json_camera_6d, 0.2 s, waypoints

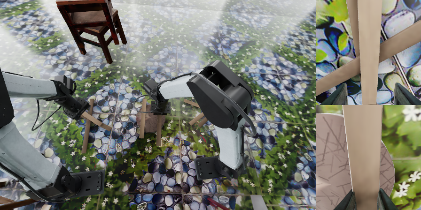R 10 47 697, -5 43 90, 100 5 4, 24. L -401 48 668, -5 42 91, 50 -77 38, 49. Camera 724, 5 -41 -91
{"right": {"position": [0.010, 0.047, 0.697], "rotation": [0.030, -0.903, 0.429, 0.998, 0.050, 0.036], "gripper": 0.024}, "left": {"position": [-0.401, 0.048, 0.668], "rotation": [-0.863, -0.475, 0.174, 0.504, -0.775, 0.383], "gripper": 0.049}}

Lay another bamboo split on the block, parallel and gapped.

{"right": {"position": [0.008, 0.050, 0.712], "rotation": [0.034, -0.903, 0.428, 0.998, 0.053, 0.033], "gripper": 0.000}, "left": {"position": [-0.403, 0.058, 0.690], "rotation": [-0.857, -0.486, 0.175, 0.514, -0.770, 0.379], "gripper": 0.050}}
